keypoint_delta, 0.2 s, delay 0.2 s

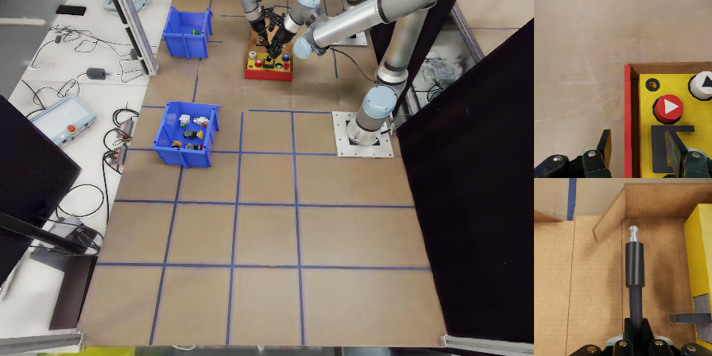R 35 979 1310, 39 92 -2, -4 -1 -100, 10. L 37 883 1111, -50 87 2, 5 1 100, 51. Camera 1020, 3 89 46, 100 -3 0

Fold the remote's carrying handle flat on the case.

R500519500500500490501501510 L500500500500500496500501505
